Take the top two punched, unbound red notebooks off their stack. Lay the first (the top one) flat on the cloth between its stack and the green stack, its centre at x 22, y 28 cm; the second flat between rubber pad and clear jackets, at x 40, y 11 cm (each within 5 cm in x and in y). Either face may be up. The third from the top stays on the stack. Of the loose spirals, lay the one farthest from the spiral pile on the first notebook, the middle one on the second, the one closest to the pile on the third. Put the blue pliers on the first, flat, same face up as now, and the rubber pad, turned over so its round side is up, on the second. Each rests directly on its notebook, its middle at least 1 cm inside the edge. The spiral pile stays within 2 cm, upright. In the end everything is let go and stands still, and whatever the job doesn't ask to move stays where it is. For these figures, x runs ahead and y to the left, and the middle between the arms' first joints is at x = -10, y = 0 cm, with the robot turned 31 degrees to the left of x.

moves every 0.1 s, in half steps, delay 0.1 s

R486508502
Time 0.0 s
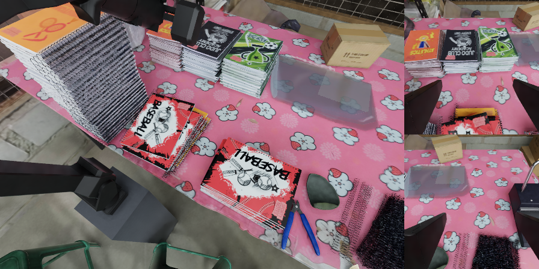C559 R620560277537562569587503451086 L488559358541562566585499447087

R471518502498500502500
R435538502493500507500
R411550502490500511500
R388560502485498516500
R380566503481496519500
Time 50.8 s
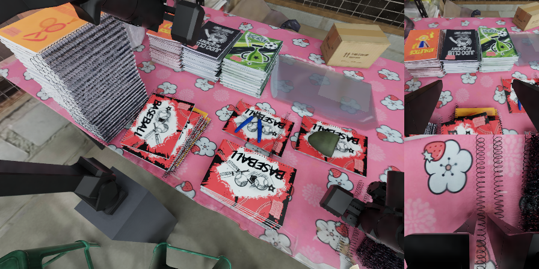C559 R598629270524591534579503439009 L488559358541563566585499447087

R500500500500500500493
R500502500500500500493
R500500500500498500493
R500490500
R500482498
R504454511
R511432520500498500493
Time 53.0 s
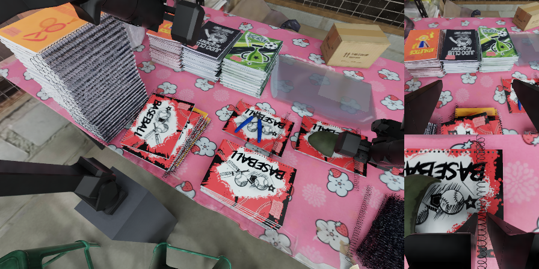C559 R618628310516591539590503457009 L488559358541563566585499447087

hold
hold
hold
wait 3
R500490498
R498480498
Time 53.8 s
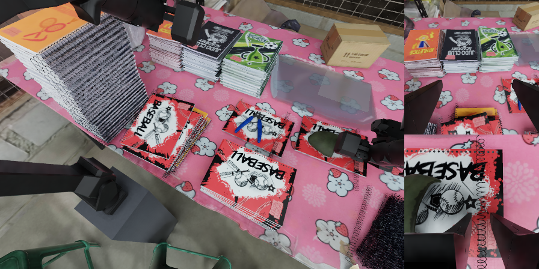C559 R618628310516591539590502457023 L488559358541563566585499447087

R493458479500504500500
R488438462500506500500
R475442425500512500500
R463454401500514502500
R454482383500518502500
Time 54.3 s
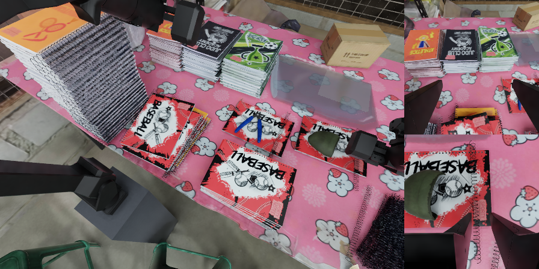C559 R615615300518591538588502452023 L488559358541563566585499447087

R449504376500520502500
R450524385498518502500
R454528397500516502500
R467524428500510500500
R479520452
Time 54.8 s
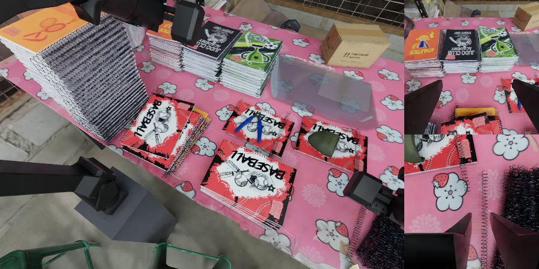C559 R603617272523591535580503440023 L488559358541563566585499447087

R491508480
R495504493
hold
hold
hold
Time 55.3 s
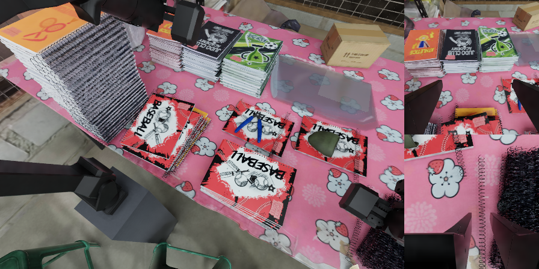C559 R601618268524591535579503439023 L488559358541563566585499447087

hold
R502510498
R502518498
R502536498
R500548500
R500544500
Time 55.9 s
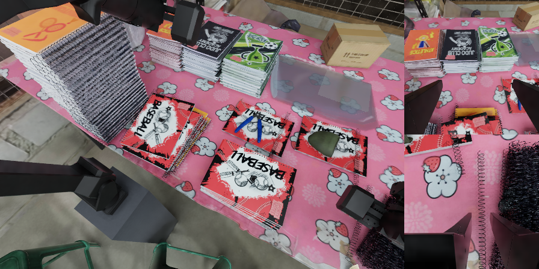C559 R602623268524591535579503439023 L488559358541563566585499447087

R500532502
R496522501
R493516503
R493508505
R495504503
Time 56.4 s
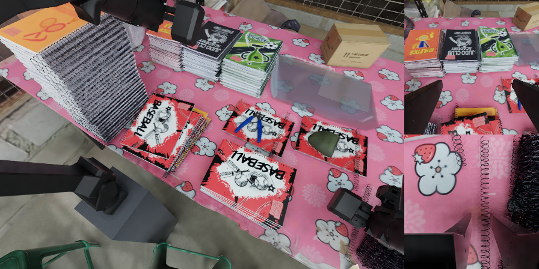C559 R601629268524591535579503439023 L488559358541563566585499447087

R498502502500498500478
R498502500500498500478
R498502500500498500491
R500502500500500500493
R498502498498500500493
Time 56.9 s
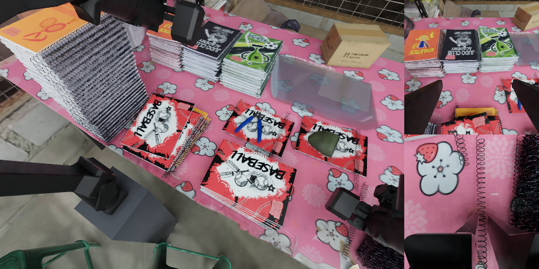C559 R600629269524591535580503439008 L488559358541563566585499447087

R498502498498500500493
hold
hold
hold
R500490498
R498482498
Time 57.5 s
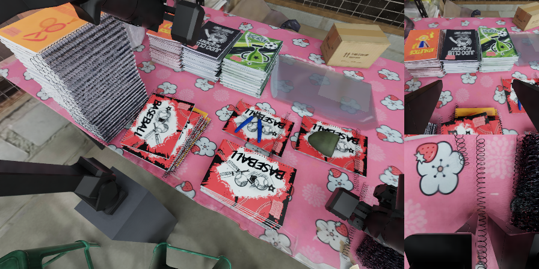C559 R600629269524591535580502440008 L488559358541563566585499447087

R492450497500496500493
R483422495502490500493
R458404499502476500493
R435402504500466500493
R408412520500454498493
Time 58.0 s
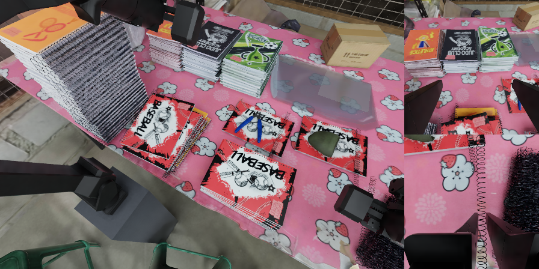C559 R597616268521591536584502445008 L488559358541563566585499447087

R394426530500446498493
R385444538502440500493
R380456542502438500493
R375474547500438500493
R375484549500438498493
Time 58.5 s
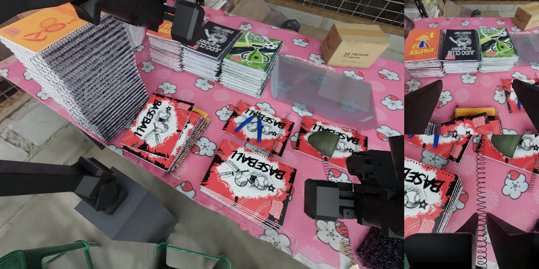C559 R568599277500591542600503495008 L488559358541563566585499447087

R377506549502444498493
R379518549502450500493
R400540541500464500493
R420552534502476500493
R454552519502488500493
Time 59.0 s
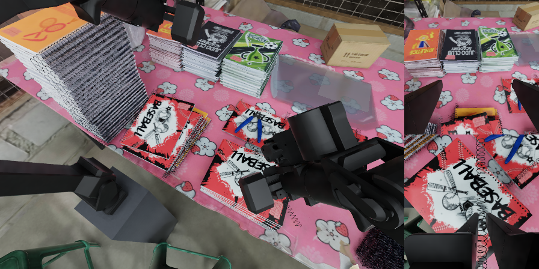C559 R539604288482591538593503536008 L488559358541563566585499447087

R478546509
R493526505
R498514502
R500504502500500500517
R500502500500500500517
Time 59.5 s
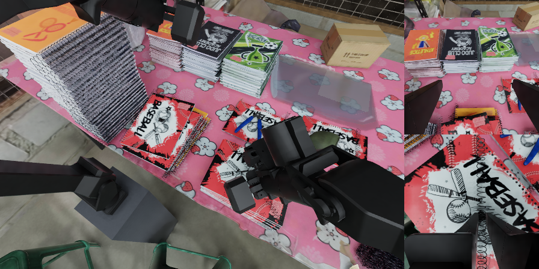C559 R535612290481591538592503540008 L488559358541563566585499447087

R500498502500500500515
hold
R500496502
hold
hold
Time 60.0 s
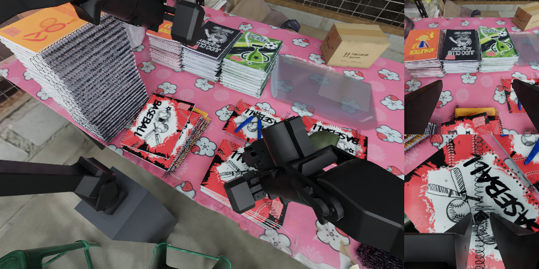C559 R535612290481591537592503540022 L488559358541563566585499447087

R500492500
R500484500
R501460496
R503444492
R509430479
R516428466
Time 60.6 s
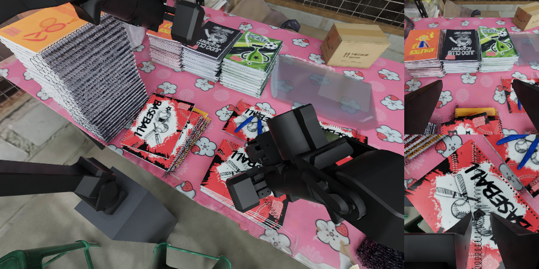C559 R536604289481591537592503540022 L488559358541563566585499447087

R519436456
R522446451
R518466462
R512478474
R506492487
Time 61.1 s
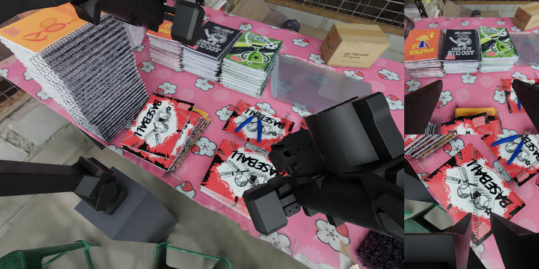C559 R540590280481591538592503540022 L488559358541563566585499447087

R503498494
hold
hold
hold
hold
